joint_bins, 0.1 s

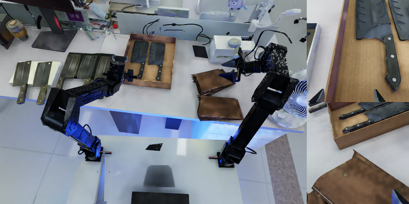R joints -23 115 100 -87 -64 -92, 388 -290 171, 23 86 -46, 91 -36 -22, 87. L joints -19 85 44 8 -14 -7, 408 205 107, 82 -3 -57, -6 -100 -3, 51. Camera -193 24 847, 50 2 -87, 4 -100 0

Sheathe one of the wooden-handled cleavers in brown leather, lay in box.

128 128 128 128 128 128 255 145 116 111 139 143 136 150
